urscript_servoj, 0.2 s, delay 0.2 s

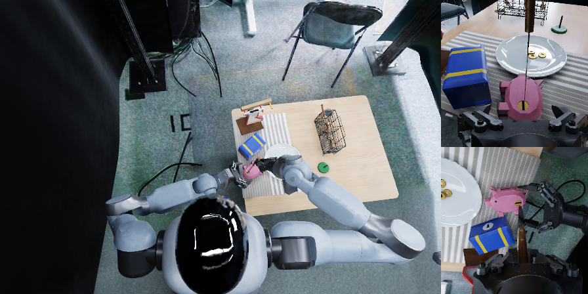R joints -65 12 12 135 -78 44 -32, 343 -195 235, 39 32 -86, -38 91 17, 17. L joints 36 -63 47 -97 -34 27 -7, 337 -169 51, 34 -69 -64, -90 -44 1, 99. Camera 33 -9 1393, 31 -2 -95, -2 -100 1
servoj([-1.1321, 0.2169, 0.2152, 2.3589, -1.3537, 0.7720, -0.5650]) # right
rq_move(212) # right
servoj([0.6301, -1.1021, 0.8172, -1.6941, -0.5940, 0.4751, -0.1263]) # left
rq_move(10) # left

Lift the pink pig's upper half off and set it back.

rq_move(255) # right
servoj([0.6207, -1.1349, 0.8284, -1.6440, -0.5922, 0.4598, -0.1236]) # left
rq_move(7) # left
